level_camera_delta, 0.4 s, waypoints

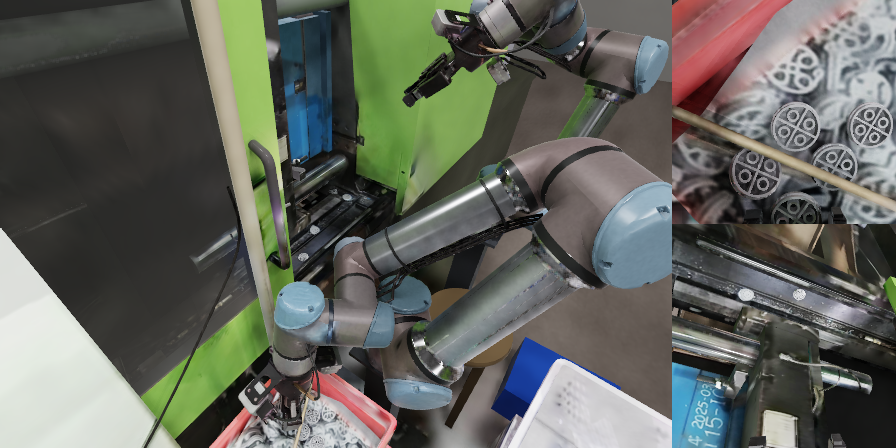R 154 261 722, -68 71 18, -25 0 -97, 38. L -101 746 289, -15 97 -17, 25 -13 -96, 39. Camera 780, 0 64 76, 100 0 0

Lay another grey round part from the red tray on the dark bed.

R500500500500500500501 L500504500500500500499
